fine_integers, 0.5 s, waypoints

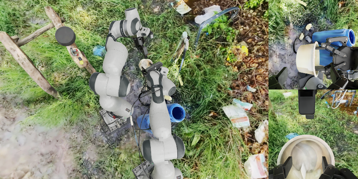R 349 432 511, 3 85 -53, 100 -4 0, 65. L 355 489 579, -2 -54 -84, -3 -84 54, 89. Camera -28 3 1780, 15 24 -96, 85 -53 0
34896,43212,51087,-16415,-15777,-9100,6526,35464,48916,57938,25757,-493,-91,8854

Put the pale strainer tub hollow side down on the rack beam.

34839,43236,51091,-16396,-15768,-9073,8876,35141,48588,57925,25788,-475,-86,8873
